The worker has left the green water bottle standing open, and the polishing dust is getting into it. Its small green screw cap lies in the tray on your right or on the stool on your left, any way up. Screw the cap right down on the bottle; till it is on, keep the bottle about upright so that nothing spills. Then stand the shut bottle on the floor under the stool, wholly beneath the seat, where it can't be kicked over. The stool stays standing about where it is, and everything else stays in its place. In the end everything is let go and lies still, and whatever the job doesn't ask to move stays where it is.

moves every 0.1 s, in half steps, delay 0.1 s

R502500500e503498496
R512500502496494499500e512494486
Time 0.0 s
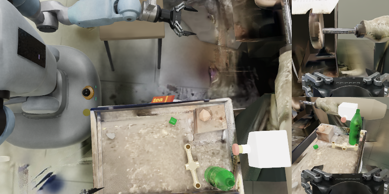C579 R470738209575560529538498407104e329707212 L555773381596526490491498400104e394772386

R524502501492488499500e525486469
R536506503490482501500e539480455
R546508507486476500500e552474445
R555510512484472500500e566468437
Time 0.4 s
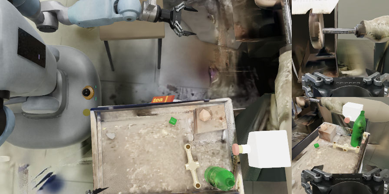C579 R477738210571561534549491413104e336704204 L555773381596526490491498400104e394772386

R562516517482468499500e580462433
R569520524480462501500e597458431
R574526533478456501500e615456432
R579530542476452501500e628454438
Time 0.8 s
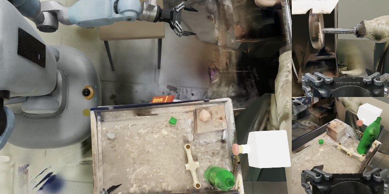C579 R491741215562566543570478432104e355696192 L555773381596526490491498400104e394772386

R578538550473450502500e641452447
R576544559473448504500e651452461
R573552567473444504500e659454474
R568556574471442504500e665458491
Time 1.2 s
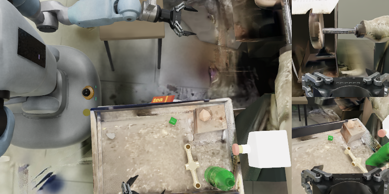C579 R506749228543576549590469470104e384687184 L555773381596526490491498400104e394772386

R562560578471440504500e667462508
R555562585473438504500e668468526
R549562580471440506500e664470542
R543562583473440506500e656478557
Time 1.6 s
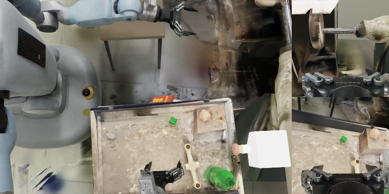C579 R518761246519587546594470518104e417680188 L555773381596526490491498400104e394772386

R535564582473440506500e646484569
R530562575473444504500e630488577
R524554572475448503500e616492581
R517550567477450505500e601496583
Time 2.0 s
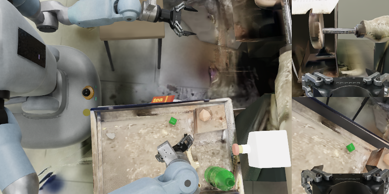C579 R524773263499594533578480559104e444677202 L555773381596526490491498400104e394772386

R513544563479454505500e587500583
R512538554481460503500e572502577
R510530544486466502500e555504567
R509524536488474500500e542504557
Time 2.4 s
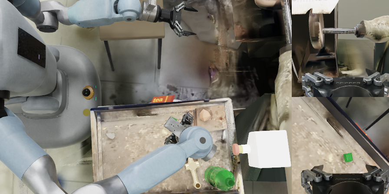C579 R526780275489598519556491582104e460677217 L555773381596526490491498400104e394772386

R506518525490482501500e528502542
R502510514494488501500e516502527
R501506504e506502511
hold
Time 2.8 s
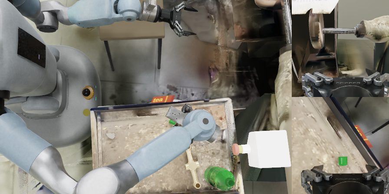C579 R527783278488598513548494587104e465677223 L555773381596526490491498400104e394772386

hold
hold
hold
R498512500500498500460
R496520501500496500460
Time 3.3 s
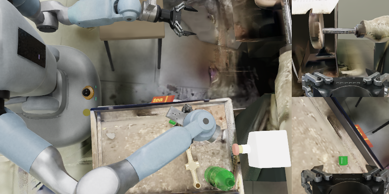C579 R527783278488598513548495588095e465678224 L555773381596526490491498400104e394772386

R496518501500496500460
R500516502500498500473
R502516502500500500485
R500520502500500500493
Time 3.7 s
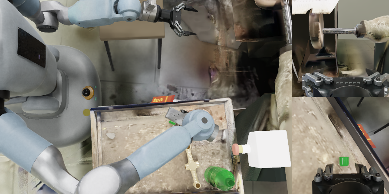C579 R526787278487598512546495588050e465679224 L555773381596526490491498400104e394772386

R500518502
R500516502
R500510502
R500510502
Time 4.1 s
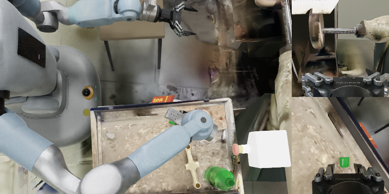C579 R526790278487598512546495589049e466681225 L555773381596526490491498400104e394772386

R500510502
R498512502
R500510502
R500510502
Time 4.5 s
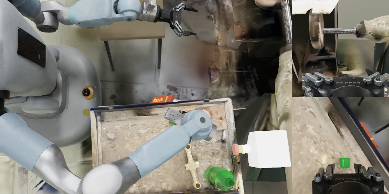C579 R526792279487598512546495589049e466681225 L555773381596526490491498400104e394772386

R500510502
R500510502
R499510504
R500506502
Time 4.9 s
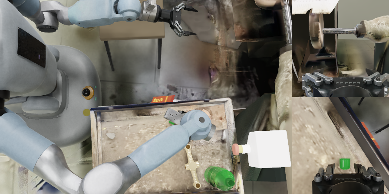C579 R525794279487598512546495589049e466682225 L555773381596526490491498400104e394772386

R500508502
R502508502
R500510502
R500510502
